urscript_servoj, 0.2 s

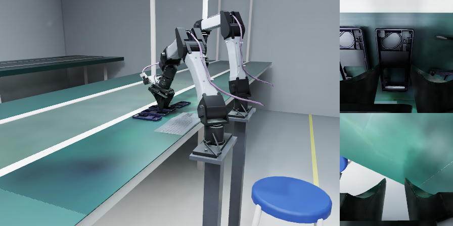R joints -39 105 96 -79 -9 -74, 262 -448 150, 14 9 -99, 58 -82 0, 34. L joints -49 137 114 -51 -18 -46, 353 -131 21, 41 1 -91, 0 -100 -1, 54. Camera -227 1099 348, 39 -88 -26, -91 -40 0
servoj([-0.6732, 1.8310, 1.6824, -1.3725, -0.1608, -1.2872]) # right
rq_move(155) # right
servoj([-0.8520, 2.3857, 1.9840, -0.8944, -0.3179, -0.8054]) # left
rq_move(96) # left

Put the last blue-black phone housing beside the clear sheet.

servoj([-0.6736, 1.8300, 1.6731, -1.3691, -0.1596, -1.2872]) # right
servoj([-0.8519, 2.3845, 1.9916, -0.9030, -0.3177, -0.8052]) # left
rq_move(54) # left
